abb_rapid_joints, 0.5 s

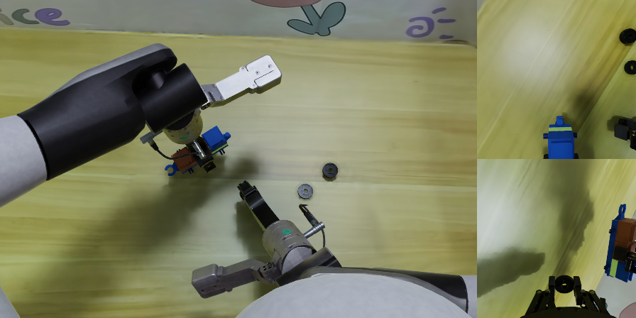R joints 34 27 -81 -115 -64 50 55, 355 41 54, 63 32 -71, 58 43 70, 25. L joints -95 33 115 -90 -87 61 -7, 428 123 88, 5 -10 -99, -86 -51 0, 30. Camera 112 61 1087, 29 0 -96, -1 -100 0
T_ROB_R: MoveAbsJ [33.7,27.4,-80.9,-114.7,-64.3,50.1,54.9], vmax, fine, tool0;
T_ROB_R: g_MoveTo 24.6;
T_ROB_L: MoveAbsJ [-95.3,32.5,114.9,-90.0,-86.8,61.3,-7.0], vmax, fine, tool0;
T_ROB_L: g_MoveTo 30.1;

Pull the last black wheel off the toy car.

T_ROB_R: MoveAbsJ [53.7,28.1,-76.8,-104.4,-36.2,41.9,79.9], vmax, fine, tool0;
T_ROB_R: g_MoveTo 18.7;
T_ROB_L: MoveAbsJ [-89.5,14.3,117.8,-75.7,-96.5,62.6,-0.8], vmax, fine, tool0;
T_ROB_L: g_MoveTo 25.3;
